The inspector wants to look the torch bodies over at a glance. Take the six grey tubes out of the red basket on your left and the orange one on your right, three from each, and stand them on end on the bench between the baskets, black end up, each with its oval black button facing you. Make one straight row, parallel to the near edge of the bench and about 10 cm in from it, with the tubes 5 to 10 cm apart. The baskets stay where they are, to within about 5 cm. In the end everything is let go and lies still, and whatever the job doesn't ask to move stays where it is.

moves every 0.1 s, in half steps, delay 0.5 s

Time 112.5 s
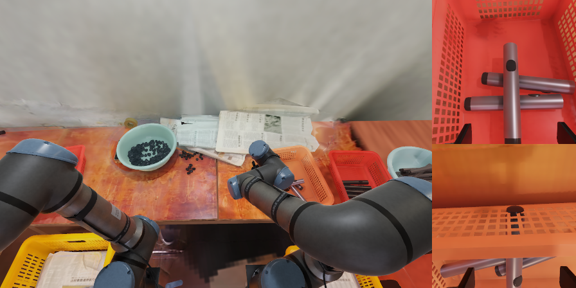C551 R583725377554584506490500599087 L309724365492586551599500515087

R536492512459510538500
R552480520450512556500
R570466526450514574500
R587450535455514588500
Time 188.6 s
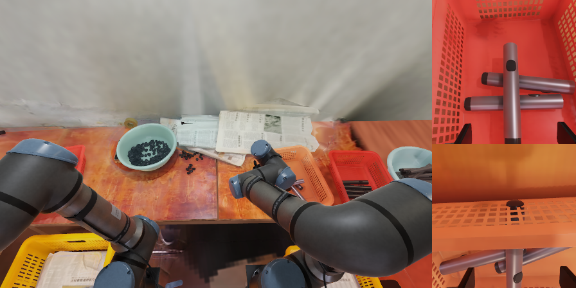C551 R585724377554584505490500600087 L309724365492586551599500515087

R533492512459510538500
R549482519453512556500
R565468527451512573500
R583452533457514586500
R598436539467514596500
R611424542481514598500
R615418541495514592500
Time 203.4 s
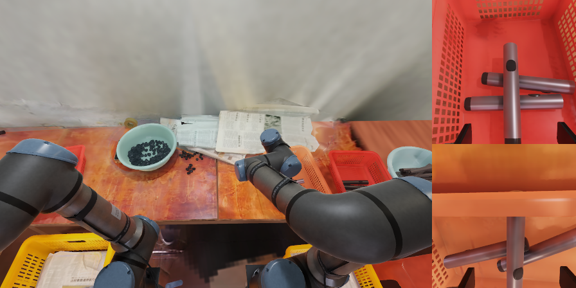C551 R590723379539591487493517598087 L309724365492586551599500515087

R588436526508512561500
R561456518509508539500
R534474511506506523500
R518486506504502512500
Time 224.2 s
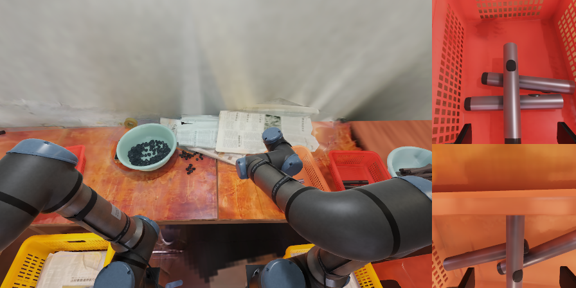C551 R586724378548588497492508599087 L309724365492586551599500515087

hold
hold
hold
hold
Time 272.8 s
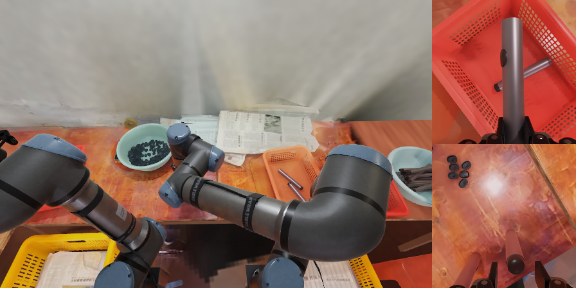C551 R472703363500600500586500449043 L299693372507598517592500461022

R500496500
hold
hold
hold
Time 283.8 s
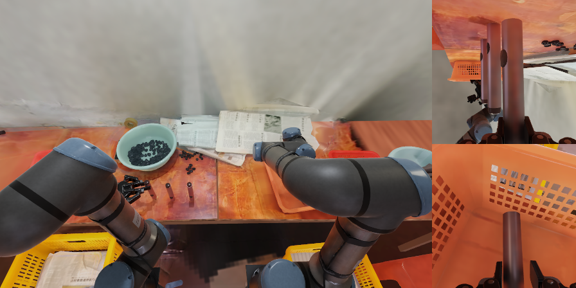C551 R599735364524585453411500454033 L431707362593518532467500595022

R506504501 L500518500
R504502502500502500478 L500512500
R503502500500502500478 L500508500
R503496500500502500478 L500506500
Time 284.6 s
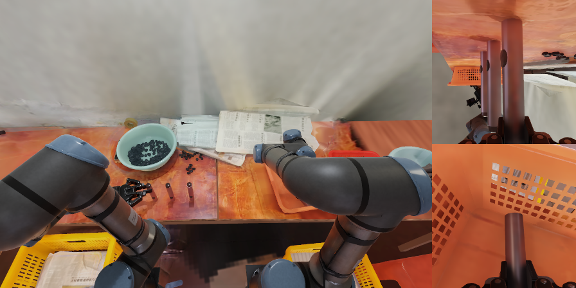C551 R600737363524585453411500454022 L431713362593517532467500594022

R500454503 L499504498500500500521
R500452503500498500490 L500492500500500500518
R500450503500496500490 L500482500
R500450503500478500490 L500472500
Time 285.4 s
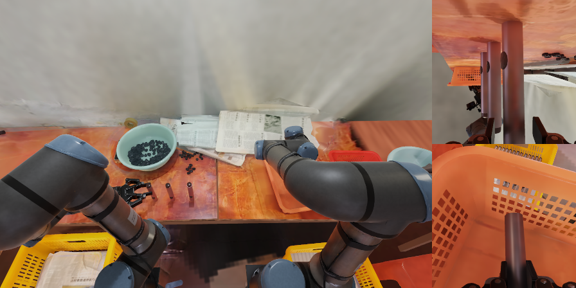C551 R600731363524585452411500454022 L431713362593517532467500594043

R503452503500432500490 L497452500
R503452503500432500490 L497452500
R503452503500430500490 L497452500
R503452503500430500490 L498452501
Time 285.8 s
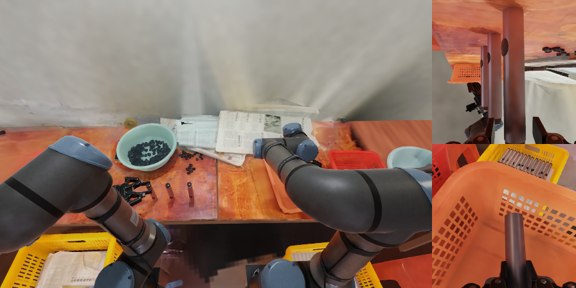C551 R600724363532585457420500440022 L431708362593517532467500594043

R501452504500430500490 L498450501
R501452504500430500490 L498450501
R501452504503432500490 L498450501
R500452503503432500490 L498450501
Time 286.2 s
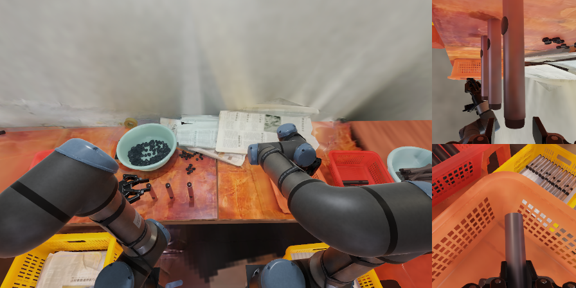C551 R601719364541585466437499422022 L431703362593517532467500595043

R500452503502432499490 L498452501
R500464503500448500490 L498462501522504508500
R500476503500464500490 L498474501544508516500
R500486503500480500490 L498484501577514528500
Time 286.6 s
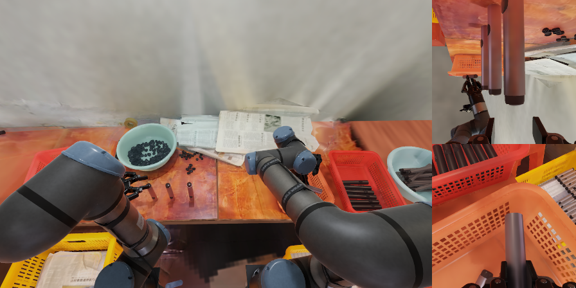C551 R601712364550585481466499406022 L431697362593517532467500595043

R500492500500490500490 L498492501601518536500
R500496500 L498496501621522541500
L498498501632524545500
L497498500625522543500
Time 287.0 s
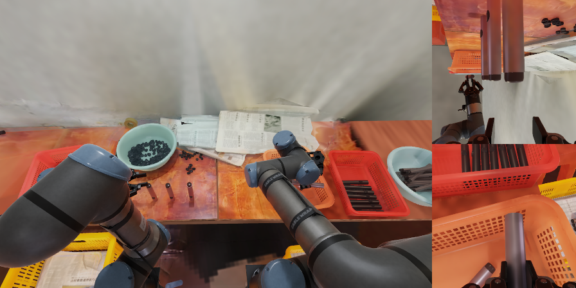C551 R601708364553585494488500401022 L431692362593517532468498595043

L497498500614520539500
L497500500582514529500
L497500500554510518500
L498500501529504510500
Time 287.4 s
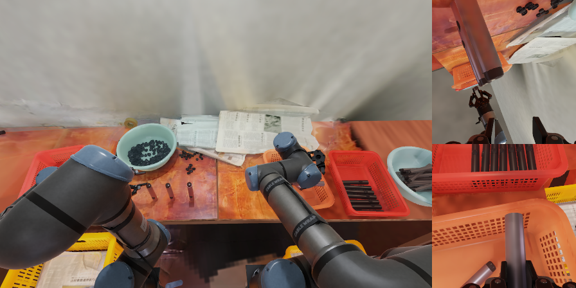C551 R601707364553585497495500400022 L431691362593517532479452585043

L498500501515502506500
L498500501507500502500
hold
hold
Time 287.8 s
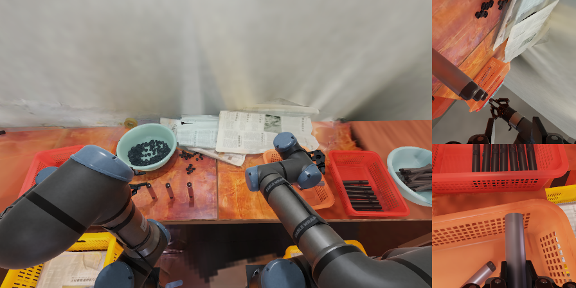C551 R601706364553585497495500400022 L431691362593517532494420560043

hold
hold
L497500500501500502500
L487502503505504506500
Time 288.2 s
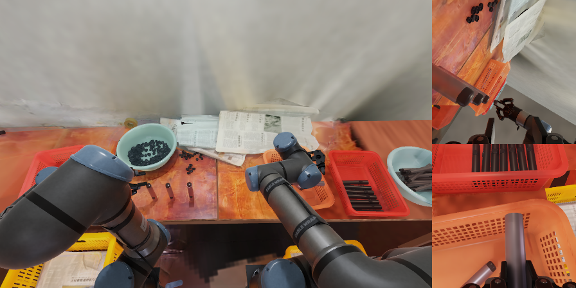C551 R601706364553585497495500400022 L431691362593517532497415552043

L471504505513506510500
L451506509524512520500
L427510515534516526500
L405514520545522533500
L384520522553528540500
L364524525562534545500
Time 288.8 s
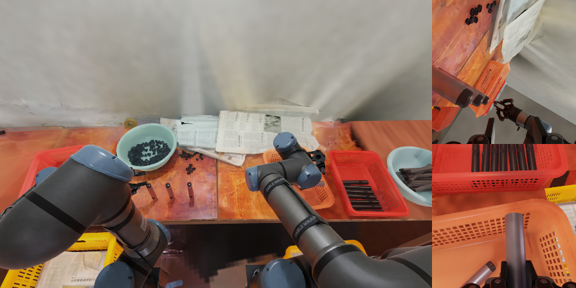C551 R601707364553585497495500400022 L430691363593518533499414550043

L343530529569540550500
L326536533575544555500
L309540534578550558500
L294546535580556561500
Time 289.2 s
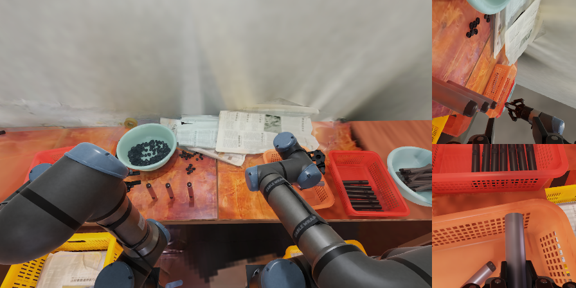C551 R601707364553585497495500400022 L423692364593523530510408539043

L283550537582560563500
L273552537582566563500
L263556538580570564500
L257556537577574564500
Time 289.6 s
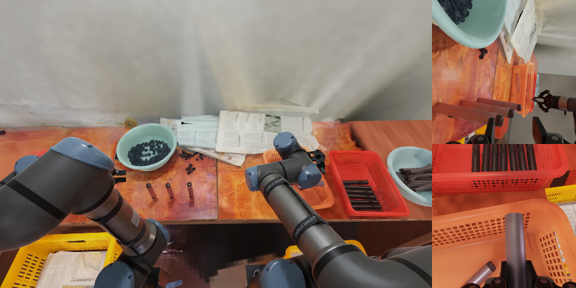C551 R601706364553585497495500400022 L402696368591536523536407505043

L255556534573578562500
L256556533569578560500
L259554530562580558500
L267552529557578554500
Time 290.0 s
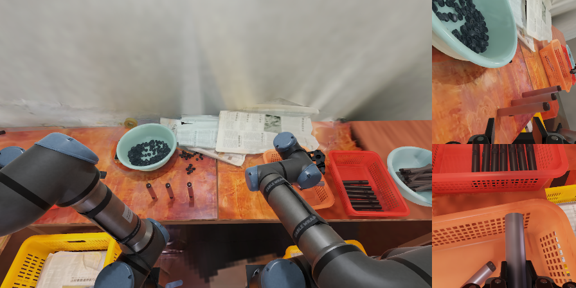C551 R601706364553585497495500400022 L376702372584553516554425463043

L277548526550576552500
L290544523545574549500
L305540519536568545500
L323534517531562539500
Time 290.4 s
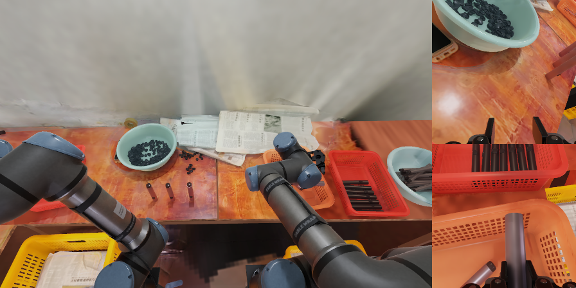C551 R601706364553585497495500400022 L350708376573567510554452430043

L345530515525556534500
L369524510521548529500
L397520509515538524500
L425514506511528517500
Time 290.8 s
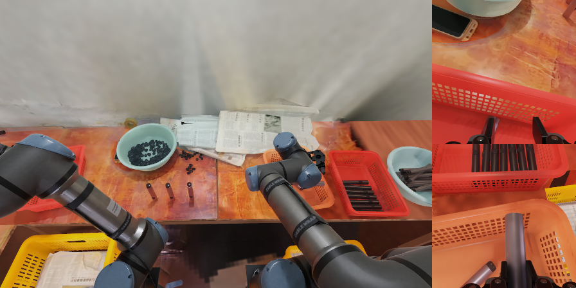C551 R601706364553585497495500400022 L323713379559581506535481408043

L451510503506518511500
L471506503502510506500
L486504501
L493504501
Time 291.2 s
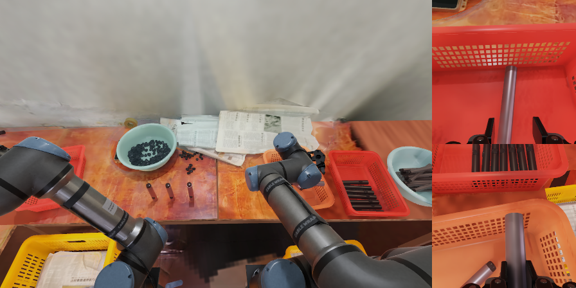C551 R601706365553585497495500400022 L302717381546589503511497401043

L496504501
hold
hold
hold
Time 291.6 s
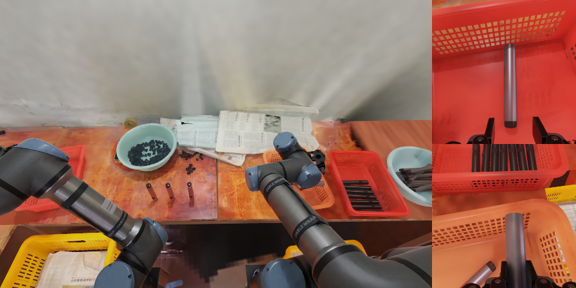C551 R601706365553585497495500400022 L297718381542591502504500400043

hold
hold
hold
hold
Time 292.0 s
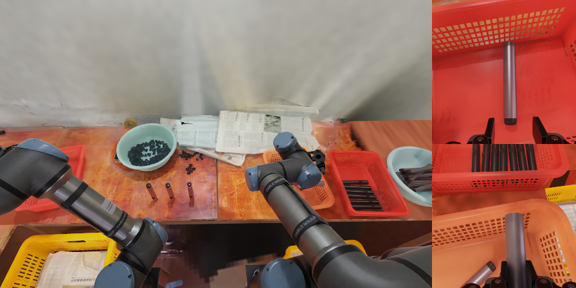C551 R601706365553585497495500400022 L296718381542591501504500400043

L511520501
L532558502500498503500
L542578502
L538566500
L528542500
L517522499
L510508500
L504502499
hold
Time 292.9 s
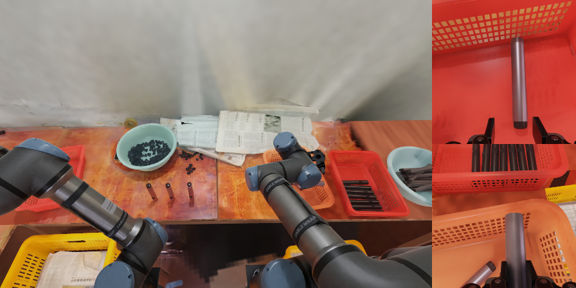C551 R601706365553585497495500400022 L299726382541591501504499400043

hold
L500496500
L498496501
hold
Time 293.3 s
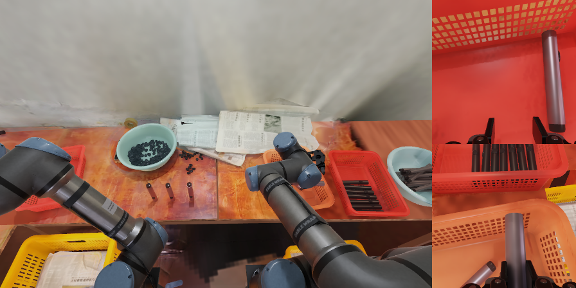C551 R601706365553585497495500400022 L301729382541591501505499400043

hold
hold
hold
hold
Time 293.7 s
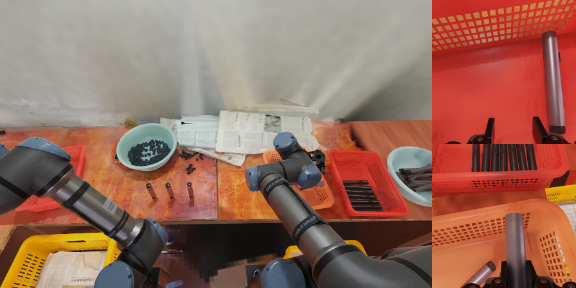C551 R601706365553585497495500400022 L301729382541591502505500400043

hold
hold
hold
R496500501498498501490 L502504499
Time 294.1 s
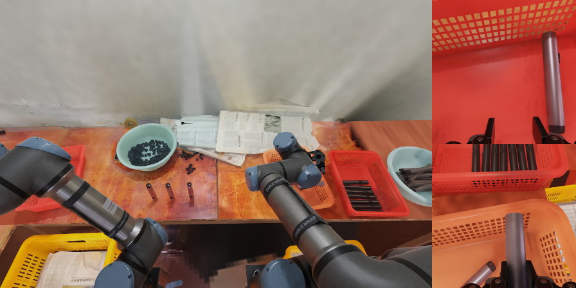C551 R601706365553585497495500400022 L301728382541591502505500400043

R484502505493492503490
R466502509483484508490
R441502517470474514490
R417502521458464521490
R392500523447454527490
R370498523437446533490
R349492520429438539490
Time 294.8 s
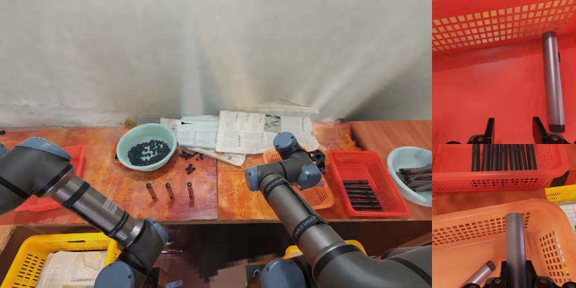C551 R600707364553585497496499400022 L301728382541591502505500400043

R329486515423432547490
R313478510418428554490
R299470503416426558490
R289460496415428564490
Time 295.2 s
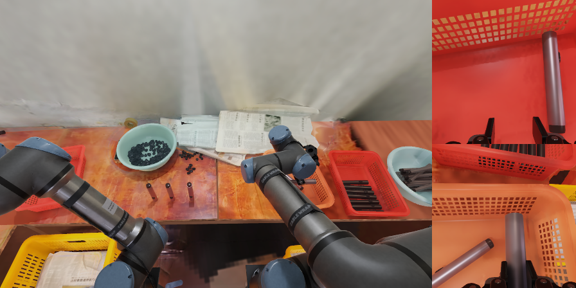C551 R590707367546588488513480403022 L301728382541591501505499400043

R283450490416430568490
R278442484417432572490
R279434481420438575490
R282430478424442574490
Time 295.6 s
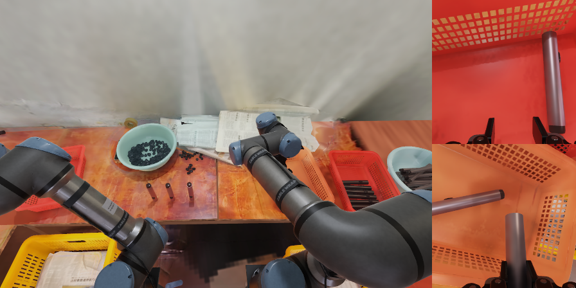C551 R572706369535589473541459418022 L301728382541591501505499400043

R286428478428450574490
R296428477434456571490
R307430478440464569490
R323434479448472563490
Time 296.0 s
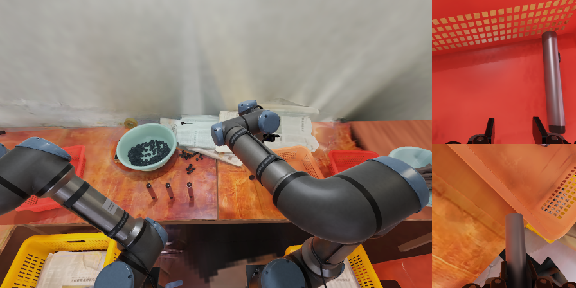C551 R546700368523583450573451453022 L301728382541591501505499400043

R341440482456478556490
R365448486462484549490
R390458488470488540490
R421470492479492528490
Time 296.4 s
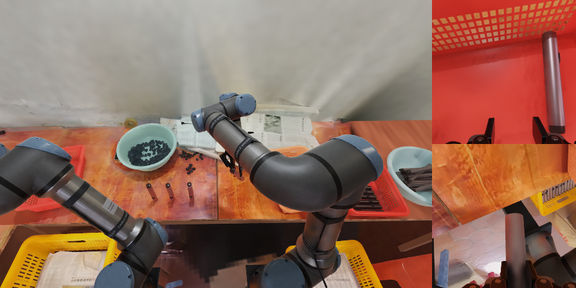C551 R518691365511568428595471487022 L301728382541591501505499400043

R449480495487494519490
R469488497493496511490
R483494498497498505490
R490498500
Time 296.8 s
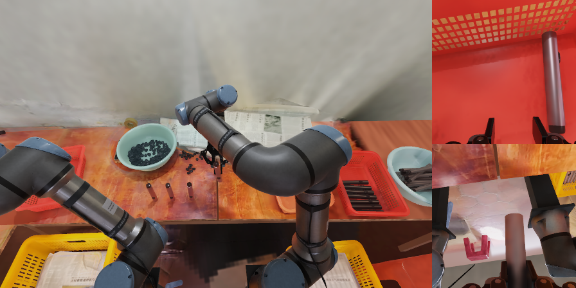C551 R500684363504555417600492500022 L301728382541591501505499400043

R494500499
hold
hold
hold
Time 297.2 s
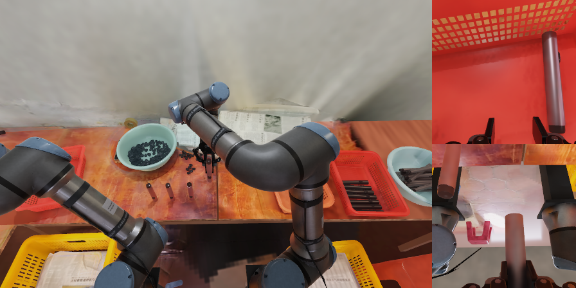C551 R494682362502551414600499502022 L301728382541591501505499400043

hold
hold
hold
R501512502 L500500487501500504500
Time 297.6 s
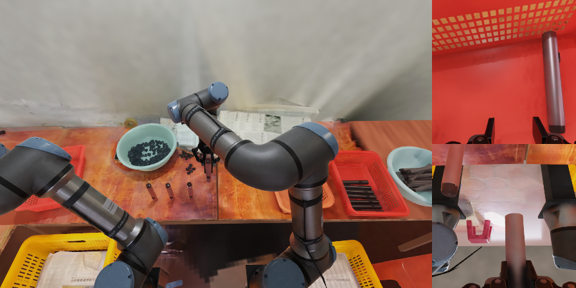C551 R493682362502551414600500502022 L301728382541591501505499400043

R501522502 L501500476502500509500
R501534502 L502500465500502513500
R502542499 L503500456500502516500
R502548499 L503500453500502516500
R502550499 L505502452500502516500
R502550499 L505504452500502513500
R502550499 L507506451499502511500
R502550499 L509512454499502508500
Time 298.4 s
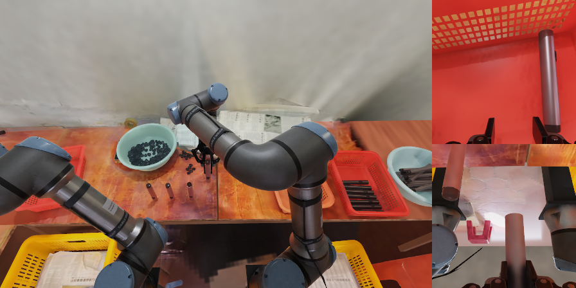C551 R493684362502551414600500502022 L301728379537593502504500400043

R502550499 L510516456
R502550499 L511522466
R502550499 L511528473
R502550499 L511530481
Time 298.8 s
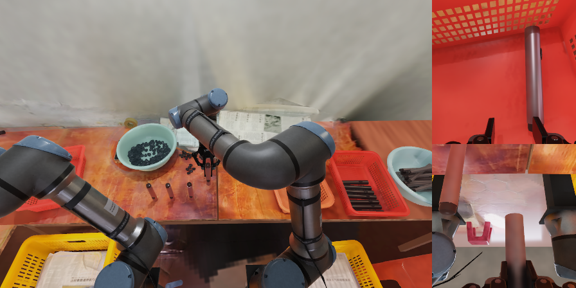C551 R493690362502551414600500502022 L302729373532595501503500400043

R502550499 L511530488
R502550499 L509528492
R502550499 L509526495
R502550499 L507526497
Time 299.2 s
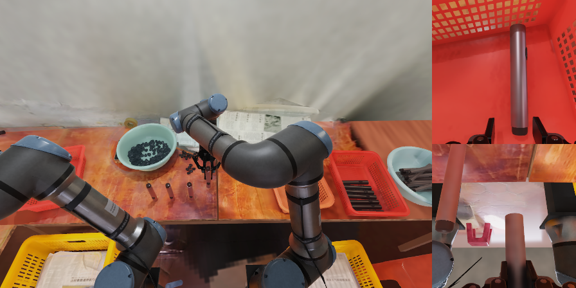C551 R493696362502551414600500502022 L303731369529596501503500400043

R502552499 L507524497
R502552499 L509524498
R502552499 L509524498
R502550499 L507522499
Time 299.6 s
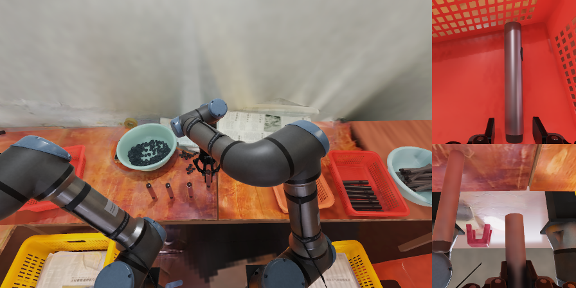C551 R493702362502551414600500502022 L304734368529596501503500400043

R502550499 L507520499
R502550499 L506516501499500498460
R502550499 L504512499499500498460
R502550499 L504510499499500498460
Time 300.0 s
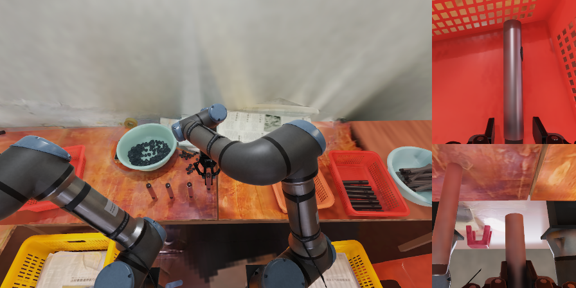C551 R493708362502551414600500502022 L305736367529596501503500400043

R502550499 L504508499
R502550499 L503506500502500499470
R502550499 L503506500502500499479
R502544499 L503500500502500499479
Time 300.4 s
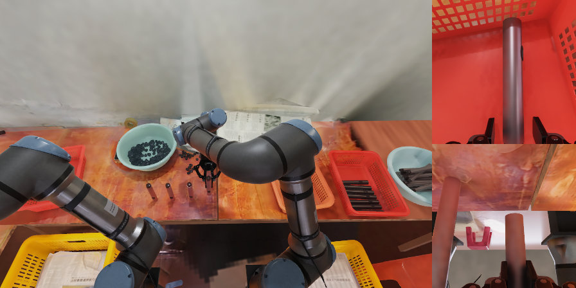C551 R493714362502551414600500502022 L305738367529596501503500400043

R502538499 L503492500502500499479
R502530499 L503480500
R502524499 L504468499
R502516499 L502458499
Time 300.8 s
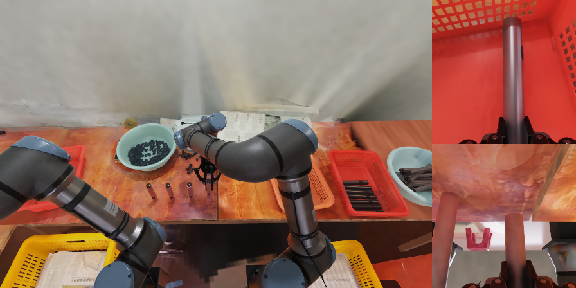C551 R493720362502551414600500502022 L305738367529596501503500400021

R502510499 L497448500
R502506499 L497446500500498500490
R502504499 L497444500500496500490
R502502499500500500521 L497444500500484500490
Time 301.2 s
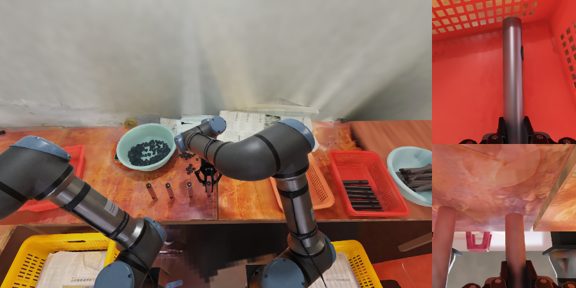C551 R493724362502551414600500502022 L306738367530595501503500400021

R502502499500500500521 L496444501500474503490
R502500499500500500521 L496444501500464503490
R501500502500500500521 L496444501501458502490
R501492502516500500519 L498446501500456500490
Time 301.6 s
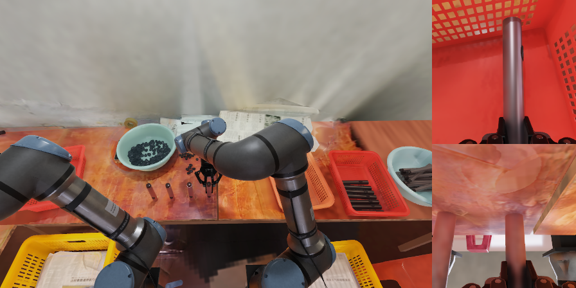C551 R493725362502551414600500502022 L306733367530595501503500400021

R501486502528500500500 L500446500500454500490
R501480502544500500500 L500446500500454500490
R501476502552500501500 L500446500500454500490
R500474503558500502500 L499446498500454500490
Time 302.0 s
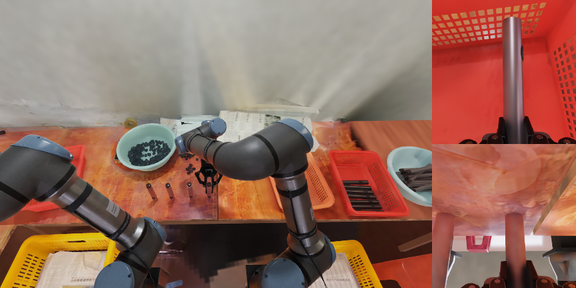C551 R493725362502551414600500502041 L306726367529596504514500401021

R500472503561500502500 L499446498500454500490
R500472503562500501500 L499446498500454500490
R500470503562500501500 L497446500501454502490
R500470503562500501500 L497446500501454502490
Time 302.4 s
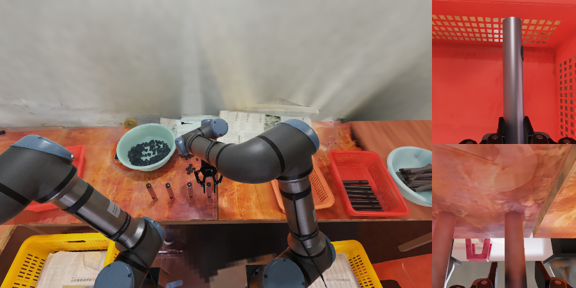C551 R493724362502559419600500502043 L306721368528596509530500405021

R499470506562500501500 L497446500501454502490
R499470506562500501500 L498446501501454502490
R499470506562500501500 L498446501500454500490
R499470506562500504500 L498446501500452500490
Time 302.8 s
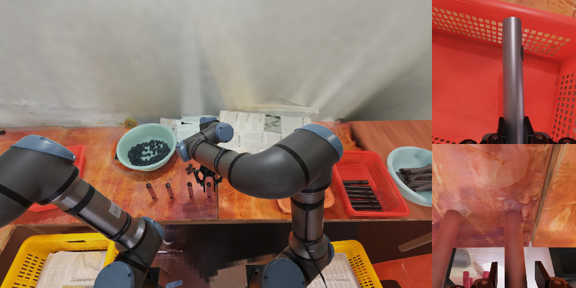C551 R493721362501577436600500502043 L306715368526596513548499412021

R499468506562500504500 L497446500500452500490
R499468506562500504500 L499446498500452500490
R499468506561500502500 L499446498501454502490
R500474503547530498500 L499446498501454502490
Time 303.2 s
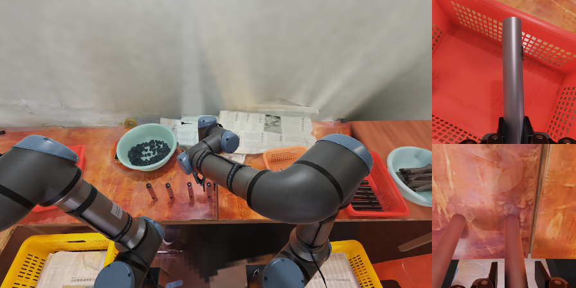C551 R493718362501591458600499502043 L306709368523596518564500423021

R500482503533560496500 L499446498501454502490
R500488503520604496500 L497446500501454502490
R500494503510632497500 L497448500500454500490
R500496503504616499500 L497458500500464500490
